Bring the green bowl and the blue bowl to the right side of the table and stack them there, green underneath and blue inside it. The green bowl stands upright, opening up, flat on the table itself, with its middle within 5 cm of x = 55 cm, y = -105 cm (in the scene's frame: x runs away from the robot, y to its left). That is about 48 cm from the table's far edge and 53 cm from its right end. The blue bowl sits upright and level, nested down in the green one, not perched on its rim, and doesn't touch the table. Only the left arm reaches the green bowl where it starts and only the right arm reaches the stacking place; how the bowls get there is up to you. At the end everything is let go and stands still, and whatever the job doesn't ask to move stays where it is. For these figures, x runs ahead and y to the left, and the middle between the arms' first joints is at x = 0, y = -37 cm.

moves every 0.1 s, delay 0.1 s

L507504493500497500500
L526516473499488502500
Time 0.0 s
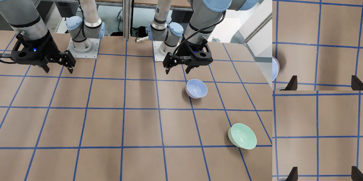C561 R430616330500600495400500498087 L553617336499600492400498492088

L558534445498475504500
L599556418497460506500
L590550428498464506500
L626567417497454507500
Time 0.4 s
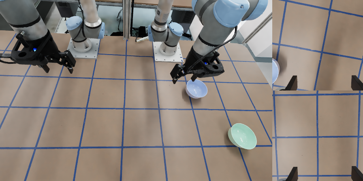C561 R430616330500600495400500498087 L568626323498600491405495470088

L599552440497465506500
L638572435496454507500
L609556453497464506500
L649576453496453507500
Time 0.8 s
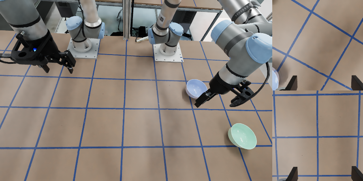C561 R430616330500600495400500498087 L596641307496599487421489440088

L617560467497464506500
L588545478497473504500
L618561483496465506500
L592547489497473504500
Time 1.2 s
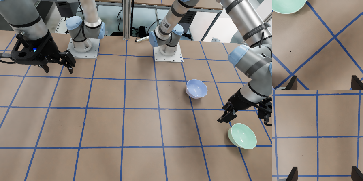C561 R430616330500600495400500498087 L622655299496599484442484420088

L631568495496462506500
L604554498497471505500
L624565506496465506500
L593549507497474504500
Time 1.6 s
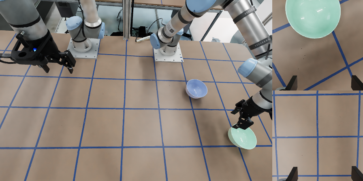C561 R430616330500600495400500498087 L646667297496598480463480409088

L597552513497472504500
L581544514497477504500
L560532511498483503500
L539521508498489502500
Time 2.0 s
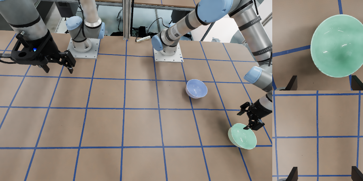C561 R430616330500600495400500498087 L671681300498597477487477404088

L521511504499494501500
L511506502499497500500
L505503501
L503502500
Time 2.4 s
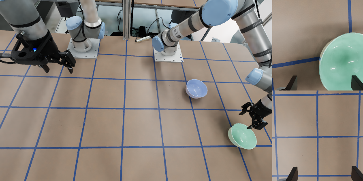C561 R430616330500600495400500498087 L676683301498597476492476403088

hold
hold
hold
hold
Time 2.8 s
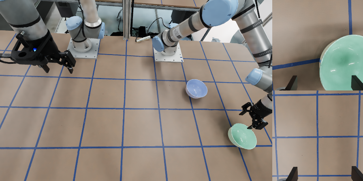C561 R430616330500600495400500498087 L677684301499597476493476403088

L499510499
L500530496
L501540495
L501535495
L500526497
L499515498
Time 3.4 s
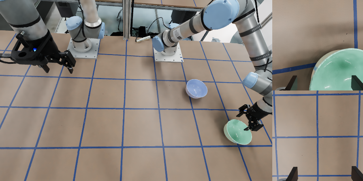C561 R430616330500600495400500498087 L677691301499597476493476403088

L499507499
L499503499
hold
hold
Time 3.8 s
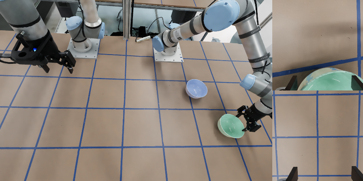C561 R430616330500600495400500498087 L677694300499597476493476403088

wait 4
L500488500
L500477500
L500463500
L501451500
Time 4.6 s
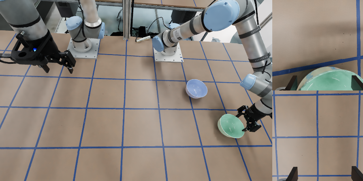C561 R430616330500600495400500498087 L677692300498597476492476403088

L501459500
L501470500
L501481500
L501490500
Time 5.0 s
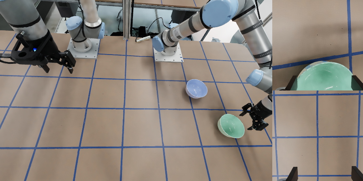C561 R430616330500600495400500498087 L677683300498597476492476403088

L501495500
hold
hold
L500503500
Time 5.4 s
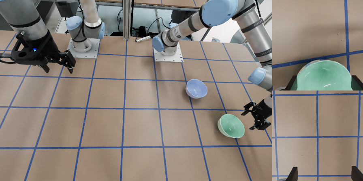C561 R430616330500600495400500498087 L677680300499597476492476403088

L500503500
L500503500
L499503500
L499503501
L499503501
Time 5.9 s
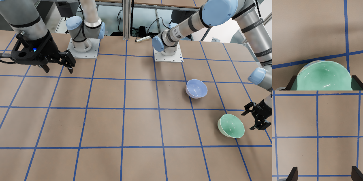C561 R430616330500600495400500498087 L677681300499597475492475403088

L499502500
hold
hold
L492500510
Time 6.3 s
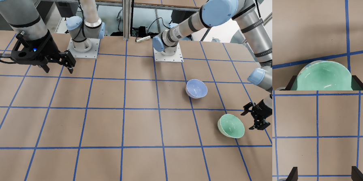C561 R430616330500600495400500498087 L677681300499597476492476403088

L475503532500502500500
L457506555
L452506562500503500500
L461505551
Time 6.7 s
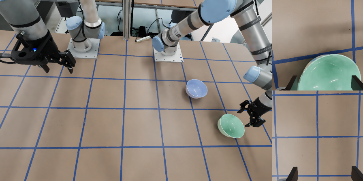C561 R430616330500600495400500498087 L671683308498597476491476403088

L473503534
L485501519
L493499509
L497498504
